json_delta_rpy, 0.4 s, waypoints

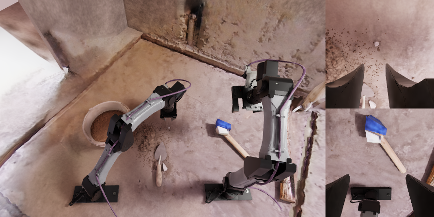R 272 -352 303, 44 0 -90, 0 -100 0, 87. L 357 -40 99, 30 -5 -95, -6 -100 4, 32. Camera -161 -7 965, 56 0 -83, -1 -100 -1

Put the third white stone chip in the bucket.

{"right": {"position": {"x": 0.0, "y": 0.0, "z": 0.1}}, "left": {"position": {"x": -2.3, "y": -5.6, "z": -32.2}, "rotation": {"roll": 2.3, "pitch": 0.8, "yaw": 2.8}, "grip": 0.38}}
